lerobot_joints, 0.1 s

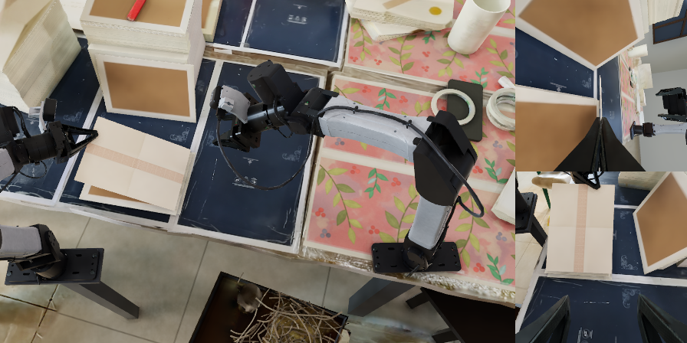R joints 54 103 80 -17 -23 -19, 247 27 185, 11 79 -60, 99 -13 1, 62. L joints 15 74 28 -8 66 -22, 276 331 120, 47 -82 -33, -9 -41 91, 2. Camera -256 -29 1026, 43 -2 -90, -3 -100 1
{"right_j1.pos": 53.7, "right_j2.pos": 103.1, "right_j3.pos": 80.1, "right_j4.pos": -17.5, "right_j5.pos": -22.6, "right_j6.pos": -18.9, "right_grip.pos": 63, "left_j1.pos": 15.2, "left_j2.pos": 74.2, "left_j3.pos": 28.3, "left_j4.pos": -8.5, "left_j5.pos": 66.1, "left_j6.pos": -21.7, "left_grip.pos": 2}

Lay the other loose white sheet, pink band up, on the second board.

{"right_j1.pos": 54.5, "right_j2.pos": 105.0, "right_j3.pos": 79.9, "right_j4.pos": -17.1, "right_j5.pos": -21.9, "right_j6.pos": -18.3, "right_grip.pos": 62, "left_j1.pos": 15.1, "left_j2.pos": 75.0, "left_j3.pos": 27.7, "left_j4.pos": -8.4, "left_j5.pos": 66.9, "left_j6.pos": -21.9, "left_grip.pos": 0}
